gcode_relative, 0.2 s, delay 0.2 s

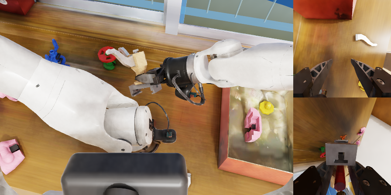R 443 0 200, 19 83 -52, -70 49 53, 30. L 257 -29 125, 17 -23 -96, -99 -1 -17, 55. Camera 0 -25 854, 49 2 -87, 2 -100 -1

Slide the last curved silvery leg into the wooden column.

T1 G91 G1 X0.0 Y0.0 Z0.0 A0.0 B0.0 C0.0 S0.0
T2 G91 G1 X-7.2 Y-7.7 Z-4.7 A1.0 B1.0 C3.6 S54.8
